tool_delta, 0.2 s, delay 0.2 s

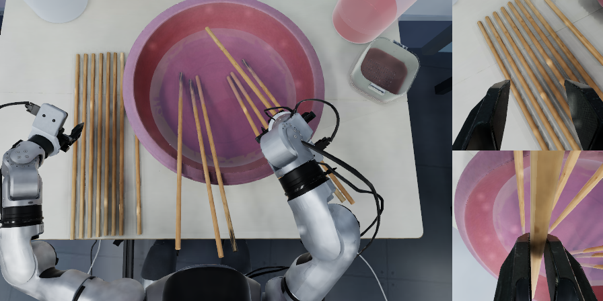R 164 632 196, 19 91 37, -74 38 -56, 10. L -310 728 224, 21 66 72, 89 18 -42, 46. Camera 859, 7 97 21, 100 -7 0

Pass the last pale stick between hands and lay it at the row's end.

R432548481498473462490 L558553464481510560501
